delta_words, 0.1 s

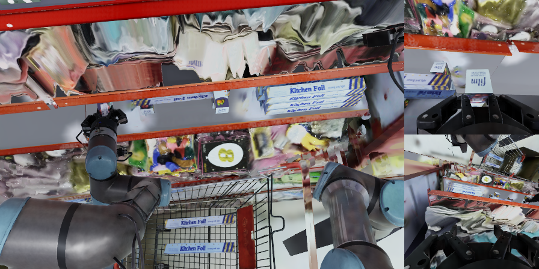R 378 683 483, -22 85 48, -94 -7 -32, 87. L -308 1133 511, -18 62 77, -97 0 -22, 37. Camera 1226, 0 94 35, 100 0 0

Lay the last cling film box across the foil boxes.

R tipaway 0 open 1 L right 3 up 26 near 12 tipaway 0 close 37
